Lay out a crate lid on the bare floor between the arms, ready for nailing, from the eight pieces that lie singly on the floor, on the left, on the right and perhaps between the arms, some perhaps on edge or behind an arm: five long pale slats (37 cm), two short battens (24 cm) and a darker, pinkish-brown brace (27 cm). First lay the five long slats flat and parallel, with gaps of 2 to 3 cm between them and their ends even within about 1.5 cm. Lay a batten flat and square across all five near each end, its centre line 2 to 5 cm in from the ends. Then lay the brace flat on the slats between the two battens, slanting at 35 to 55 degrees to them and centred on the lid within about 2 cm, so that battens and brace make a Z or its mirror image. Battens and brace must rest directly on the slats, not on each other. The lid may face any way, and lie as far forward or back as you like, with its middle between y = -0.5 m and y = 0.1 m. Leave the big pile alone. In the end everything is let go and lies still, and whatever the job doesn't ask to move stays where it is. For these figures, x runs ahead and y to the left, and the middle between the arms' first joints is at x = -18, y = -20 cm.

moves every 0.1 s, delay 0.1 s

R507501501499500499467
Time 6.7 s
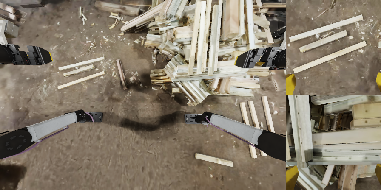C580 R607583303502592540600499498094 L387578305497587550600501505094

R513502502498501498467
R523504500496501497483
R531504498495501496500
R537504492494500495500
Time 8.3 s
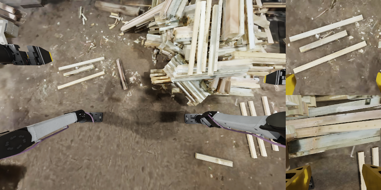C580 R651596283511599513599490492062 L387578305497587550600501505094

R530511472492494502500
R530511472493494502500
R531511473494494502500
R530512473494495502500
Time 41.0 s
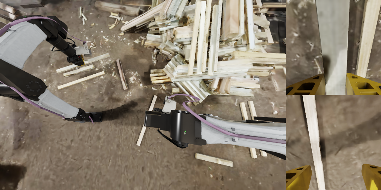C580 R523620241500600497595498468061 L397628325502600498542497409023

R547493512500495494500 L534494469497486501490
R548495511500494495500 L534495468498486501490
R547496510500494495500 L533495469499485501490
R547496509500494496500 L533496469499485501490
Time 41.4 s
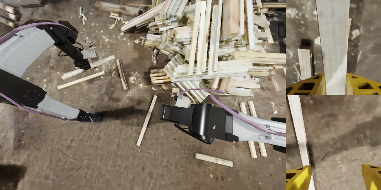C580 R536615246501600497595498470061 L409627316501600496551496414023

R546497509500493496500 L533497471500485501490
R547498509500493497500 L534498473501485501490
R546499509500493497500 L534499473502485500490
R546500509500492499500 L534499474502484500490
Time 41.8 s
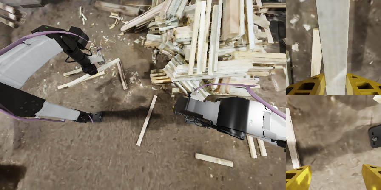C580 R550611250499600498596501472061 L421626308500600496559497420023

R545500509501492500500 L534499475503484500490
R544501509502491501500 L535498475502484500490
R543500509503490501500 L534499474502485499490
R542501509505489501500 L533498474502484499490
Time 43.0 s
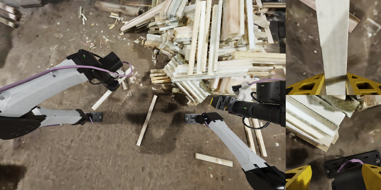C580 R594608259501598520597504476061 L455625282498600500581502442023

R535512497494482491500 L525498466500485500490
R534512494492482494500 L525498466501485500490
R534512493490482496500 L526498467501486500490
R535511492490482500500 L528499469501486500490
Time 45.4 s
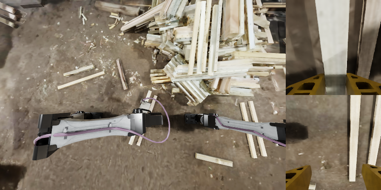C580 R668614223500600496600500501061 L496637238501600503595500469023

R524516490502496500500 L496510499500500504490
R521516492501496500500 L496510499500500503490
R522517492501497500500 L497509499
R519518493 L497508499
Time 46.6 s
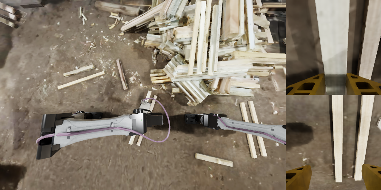C580 R678620217502600495600498505061 L496640238499600503595501469023

R506515500 L498502499
R504514501502499502500
R503514501503499502500
R502514501503499502500
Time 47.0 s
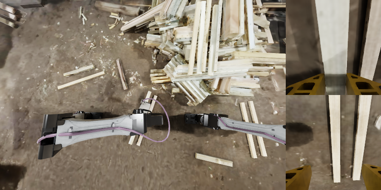C580 R679621216503600495600497505061 L495640238499600503595502469023

R502514501503499502500
R502514502503499503500
R501514503503500503500
R501514503503500503500
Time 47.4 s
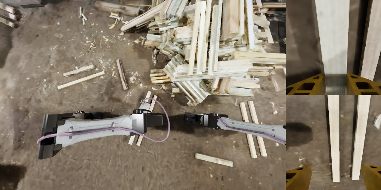C580 R679621216504600495600496505061 L495640238499600503595502469023

R501514503503500503500
R501514503503500503500
R501514503503500503500
R501513503503500503500
R500509503503500502500
R500504503
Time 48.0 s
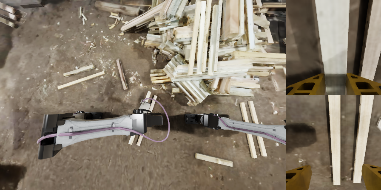C580 R679624216501600496600499505061 L495640238499600503595502469023

R500501503
R500501503
R499501502
R500501502
R499501502
R499501503
R500501503
R500501503
R500501503
R500501503
R500509503501499500490 L502507497
R500517503501499500490 L503515494
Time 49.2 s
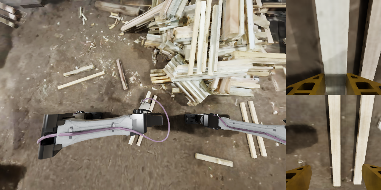C580 R679624216501600496600499505057 L495640237499600503595502469023

R500529503501499500494 L503521494
R502535502 L503524496
R505539502 L504520499
R507538502 L505514501
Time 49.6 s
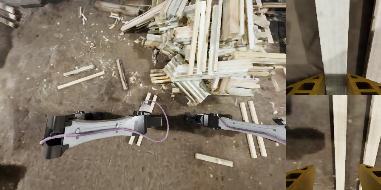C580 R677635216498600497600502505052 L495647236497600503595503468023

R509528501501499497500 L505509501
R509522501501499496500 L503505501
R509519501501499496500 L502504501
R506519502 L501503501
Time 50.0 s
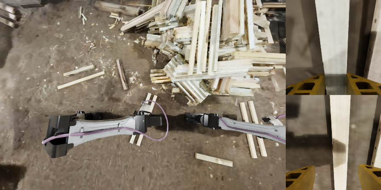C580 R678643216500600497600501505052 L496648236499600503595502468023

R504515502 L501503501
R504512502 L500503501
R504510502 L500503501
R503510502 L500503501
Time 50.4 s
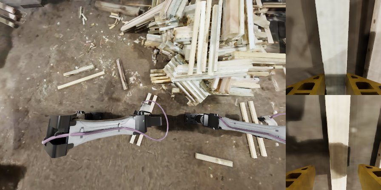C580 R679647216501600497600499505052 L496648236499600503595501468023

R501511502 L500503501
R500511502 L500503501
R501511502 L500502501
R501509502
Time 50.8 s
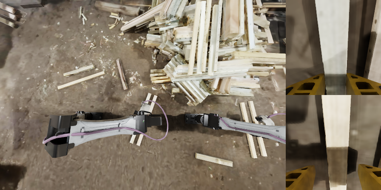C580 R679650216501600497600499505052 L496649236499600503595502469023

R501506502
R500503502
R500502502
R499502502
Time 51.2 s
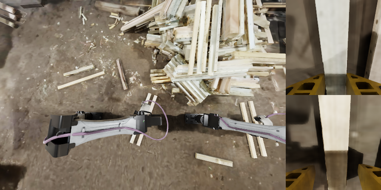C580 R679651216501600497600499505052 L496649236499600503595502469023

R499502503
R499502503
R499501502
R499501502
R499501502
R499501502
R499501503
R499501502
R499501502
R499501501
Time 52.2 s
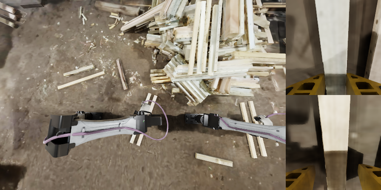C580 R679652217502600498600499505052 L496649236499600503595502469023

R499501501500500501460 L500500500500500500514
R499501501500500501460 L500499500500500500510
R499501501500500501477 L500500500500500500508
R499501501500500500488
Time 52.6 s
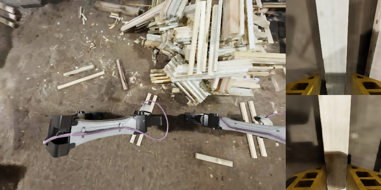C580 R679652217501600498600499505023 L496649236499600503595502469033

R499501501500500500488
R499501501500500500488
R499495501 L500493500
R499489501 L500488500
R499476501 L500475500
R499463501 L501463500
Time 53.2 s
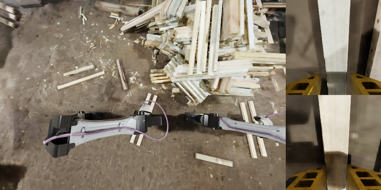C580 R679651217500600498600500505023 L496648236498600503595503469033

R496452505 L495454503
R494444509 L488450506
R492455508 L487460505
R494469507 L491470504
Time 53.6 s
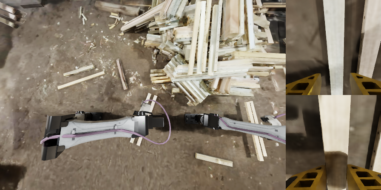C580 R678640218501600498600499506023 L495637236498600503595503469033

R496483504 L495482503
R498488502 L496488502
R500488502 L498489502
R501488501 L500489502
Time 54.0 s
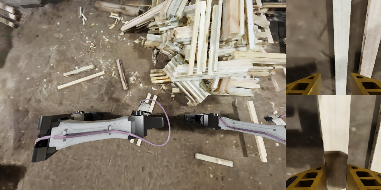C580 R677639218499600498600501506023 L494636236496600502595504469033

R501488501 L500489502
R502488501 L500489502
R502488501 L500489502
R502488501 L500489502
R502488501 L500489502
R502488501 L500489502
R502488501 L501490501
R502490501 L501494500
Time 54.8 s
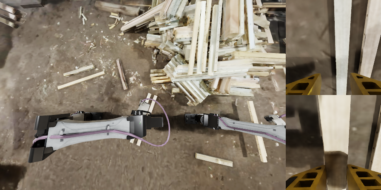C580 R677638218499600498600501505023 L493634237498600503595503469033

R501493501 L501498500
R501496501
R501497501
R501497501
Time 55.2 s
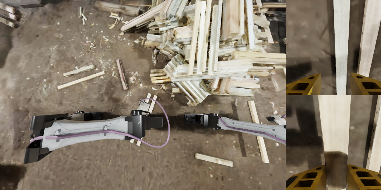C580 R677637218500600498600500505023 L493633237498600503595502468033

R501497501
R501497501
R501497500
R501497500
R501498500
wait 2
R499493502500501500490 L497496502500500500529
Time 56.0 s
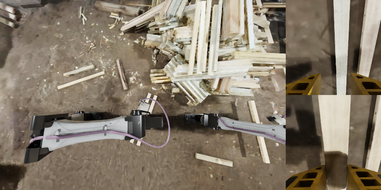C580 R677636219501600498600499505023 L493633237498600503595502468033

R498487504500503500490 L493491505500500500529
R497478508501509500490 L486485510500502500516
R496471510503514499490 L479481514500503500500
R496466514504520499490 L470481518500506502500
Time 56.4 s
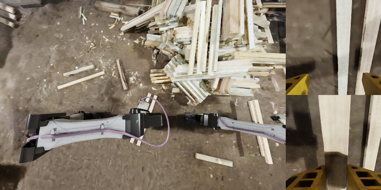C580 R677630221503600498600497499023 L492629240501600503595500468061

R496465518505525500490 L462486520499508504500
R495466525506527500490 L457491520499510506500
R493468530507527501490 L455494520499511506500
R490471533507526501490 L456495518499512506500
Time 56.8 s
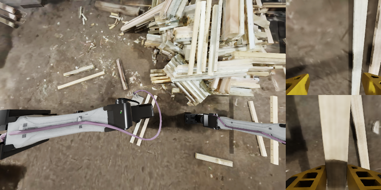C580 R677618228506600501597494477023 L482622247500600503593501463061

R489473535507524501490 L457496518498513505500
R488476536506522501490 L457497518498513505500
R487477537506520501490 L456499518498513504500
R486479537505518500490 L457499517498514504500
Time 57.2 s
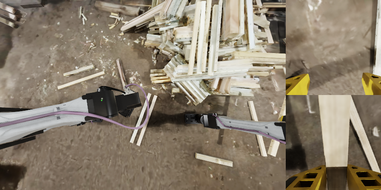C580 R674609241507600505591495459023 L469619254499600502589502454061

R485480536505516500490 L457500517498514504500
R483482535505514500490 L459500517498514503500
R482483535505513499490 L458501517497515503500
R480484534505512499490 L459500517497515503500
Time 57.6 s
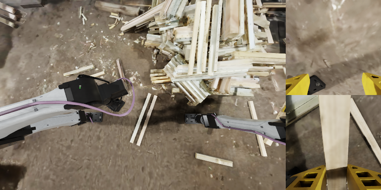C580 R668603253509599508586497449023 L457617261499600502584501446061

R479485534505511499490 L460500517497515502500
R478486533505511500490 L460501516498515502500
R477488532505510500490 L460501516498515502500
R476489531506509500490 L461500516497516502500
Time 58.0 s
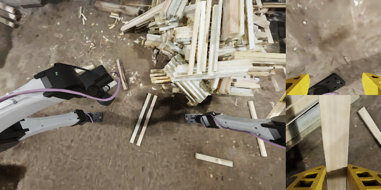C580 R659597265509599511583498444023 L444615269500600502579501439061

R475488530506508499490 L462500517497516502500
R473490528506508500490 L462500516497516502500
R471492527505507501490 L462499515497517501500
R469495525505507501490 L462498515498517501500
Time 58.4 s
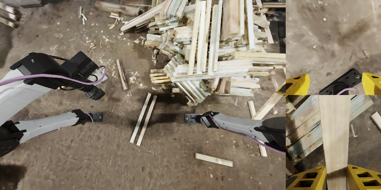C580 R649592274512598516581500441023 L431613276501600501573500432061

R468496523505507502490 L463497516498517500500
R467498520504506502490 L464497516498517500500
R467498519504506502490 L465495518499517500500
R466500517504505503490 L466495519499517499500
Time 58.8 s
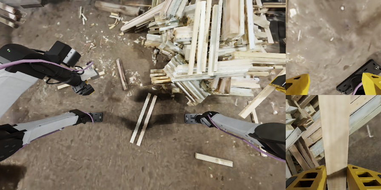C580 R635588281511597522580504441023 L418611282501600500566499425061

R466500515503505502490 L466497520499517500500
R466501512503505502490 L466501520498516500500
R466501511503504502490 L467503521497516500500
R467502508502504502490 L467505522498516499500
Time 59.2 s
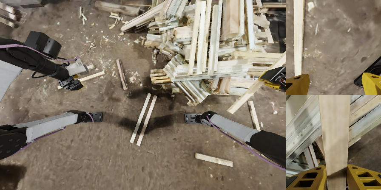C580 R620586285507596527581510443023 L405609288501600501558500419061

R467503506502503502490 L467506523498515499500
R466504504502502502490 L467510523499514499500
R466505502502502502490 L468512525500514499500
R466505501502501502490 L468515526500513499500
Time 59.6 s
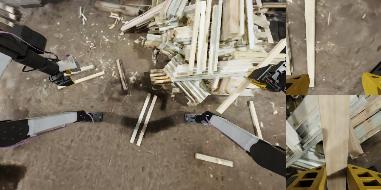C580 R605585285501595530584515447023 L393610293502600499551498414061

R467506500502501501490 L468517527501512499500
R467507498501499501490 L471520525501511500500
R467508497501499501490 L474521522501510500500
R468509495501498500490 L481522518501508500500
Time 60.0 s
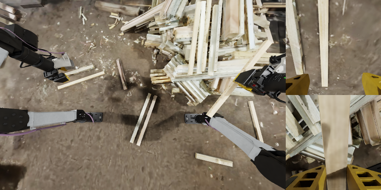C580 R591585281495595531587520455023 L383615299502600500544499410061

R468510494500497499490 L485522516501506499500
R469510493500495498490 L491522512501505499500
R470511493501494497490 L495523508499504499500
R470513493501493496490 L499521504498503498500
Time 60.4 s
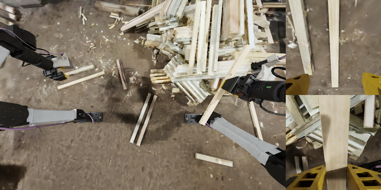C580 R577586274489595529592521468023 L378618303501600503540502408061

R469513492502493496490 L500517502497501498500
R469513493503493495490 L501514501497500498500
R468514493503492495490 L502513500497500498500
R467515493504493495490 L502513499497500498500
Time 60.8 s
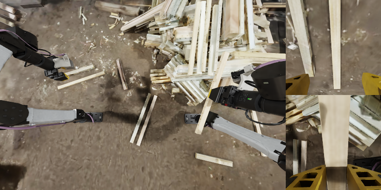C580 R566589265486596525597518485023 L378619303501600503539502408061

R465516494504493495490 L502513499497500498500
R463516494505494496490 L502513498497500498500
R461517494505496497490 L503513498496500498500
R460518493504497498490 L503513498496500498500
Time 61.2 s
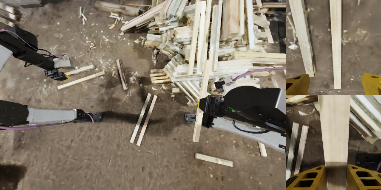C580 R557593256487597522599514500023 L378619303501600503539502408061

R459519491504498498490 L503513498496500498500
R459520490504500499490 L503513498497500498500
R460522489503501499490 L503513498497500498500
R460524489502504500490 L503513498496500498500
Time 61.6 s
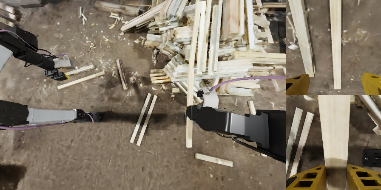C580 R546599248489598519599510507023 L378619303501600503539502408061

R461526488501505500490 L502512498497500498500
R461528486500507500490 L502511499497500498500
R461530485499508500490 L503511499497500498500
R462533484497509500490 L503511499497500498500
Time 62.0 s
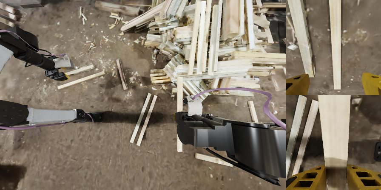C580 R536605242492598517600508504023 L378619303501600503539502408061

R462535483496510500490 L502511499497500498500
R464537483495512499490 L502511499497500498500
R465539483494513499490 L503511498497500498500
R466541484494514499490 L502511499497500498500
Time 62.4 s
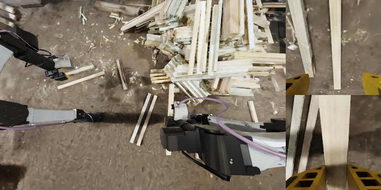C580 R527614235495599511600505495023 L378619303501600503539502408061

R467542484493514499490 L503511499497500498500
R470544485493514499490 L502511499497500498500
R472544487494514498490 L502511499497500498500
R479535491496511499490 L503511498497500498500
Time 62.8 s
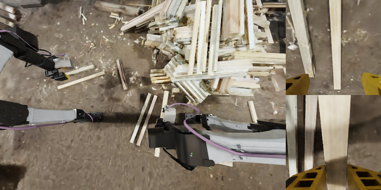C580 R519625230498600503598502481023 L378619303501600503539502408061

R483533494497510499490 L502511499497500498500
R486530496497509499490 L502511498497500498500
R488532497498508498490 L503511499497500498500
R491532499498507497490 L503511499497500498500
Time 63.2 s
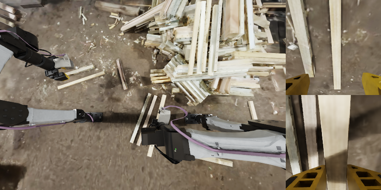C580 R514631228498600498596501473023 L378619303501600503539502408061

R494529500499506497490 L503511499497500498500
R495526501500505498490 L502511498497500498500
R496524502500504498490 L502511499497500498500
R498522504501503497490 L502511498497500498500
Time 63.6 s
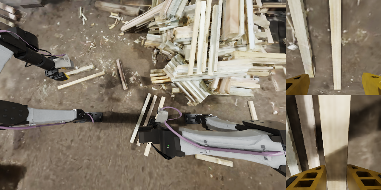C580 R513635227499600496595500468023 L378620303501600503539502408061

R499522504501502497490 L503510499497500498500
R499523504501502497490 L502510499497500498500
R500524504501502497490 L502510499497500498500
R500522505502502497490 L502509499497500498500
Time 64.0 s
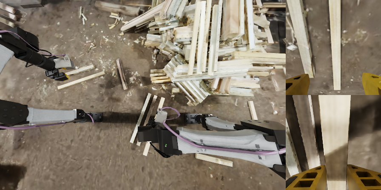C580 R512637226499600495594499467023 L378620303501600502539502408061

R501520505502501497490 L502509499497500498500
R501517505502501497490 L502508499
R502516506502501497490 L502508499
R502516506502501497490 L502508499
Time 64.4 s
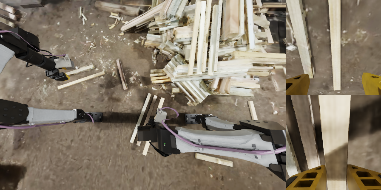C580 R512638226499600494594499467023 L378620303501600502539501408061

R502516506502501497490 L502508500
R502516505502501497490 L502508500
R502516505502501496490 L502508500
R503516505502500496490 L502508500
R503516505502500496490 L502508500
R503515505503500497490 L502507499
R503515506503500497490 L502505499
R502515506503501497490 L502502499
R502515507503501497490 L502501499
